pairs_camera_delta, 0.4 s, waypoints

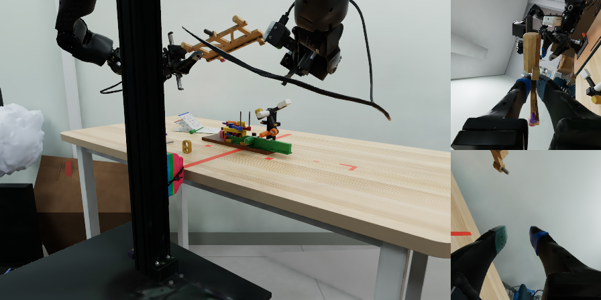R 176 -252 780, 0 -42 91, 50 -79 -36, 28. L -71 -265 844, 83 -21 -52, 19 98 -9, 7. Camera 230, 0 -97 -25

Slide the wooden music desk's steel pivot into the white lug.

R: position x=-55 y=+6 z=-19 rotation rx=+6.4 ry=-14.1 rz=-7.9 grip=+1 | L: position x=+0 y=+0 z=+0 rotation rx=-0.4 ry=+0.2 rz=+0.1 grip=-7
